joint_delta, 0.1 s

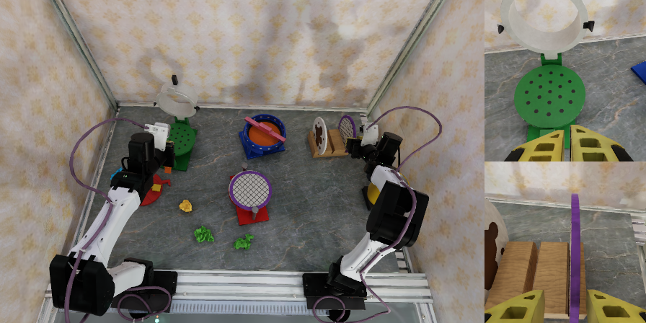R joints -22 106 63 11 -26 -16, 495 -421 129, 87 13 -48, 15 -99 0, 24. L joints -5 71 55 -15 -1 3, 394 244 227, 84 -12 -53, -15 -99 -1, 0. Camera -108 11 995, 50 -1 -87, 1 -100 2

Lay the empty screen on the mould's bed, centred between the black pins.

R502526504517516508501
